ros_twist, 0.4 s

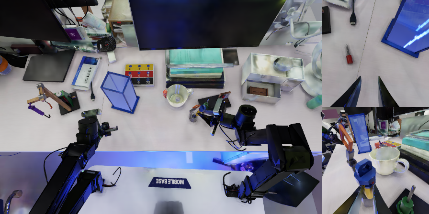R 315 -127 75, 35 92 -17, 92 -37 -11, 17. L 242 309 63, 64 10 -77, 21 -98 5, 28. Camera 7 5 866, 38 5 -92, 5 -100 -4

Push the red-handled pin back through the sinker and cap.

right_twist: {linear: {x: -0.016, y: 0.034, z: -0.008}, angular: {x: 0.00, y: 0.03, z: 0.01}}
right_gripper: {position: 0.000}
left_twist: {linear: {x: 0.008, y: 0.077, z: -0.054}, angular: {x: 0.13, y: -0.05, z: 0.56}}
left_gripper: {position: 0.028}
